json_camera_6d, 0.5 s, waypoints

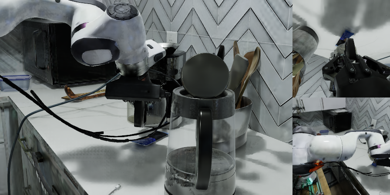R -13 27 1017, 12 64 76, -98 -5 20, 29. Camera 404, 0 -97 -25
{"arm": {"position": [-0.013, 0.027, 1.017], "rotation": [-0.161, 0.764, -0.624, -0.980, -0.047, 0.196], "gripper": 0.029}}

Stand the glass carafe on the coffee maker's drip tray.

{"arm": {"position": [-0.009, 0.018, 1.015], "rotation": [-0.177, 0.780, -0.601, -0.975, -0.057, 0.213], "gripper": 0.000}}
